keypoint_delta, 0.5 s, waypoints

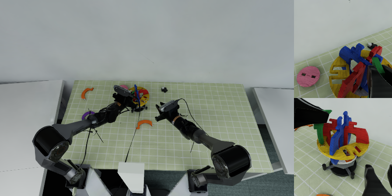R 85 770 465, -52 34 78, 83 0 55, 22. L -67 752 522, 44 39 81, 88 1 -48, 7. Camera 944, 2 83 55, 100 -2 0

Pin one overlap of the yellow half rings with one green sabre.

R500500500496500498504500503 L501507500493499504506500497
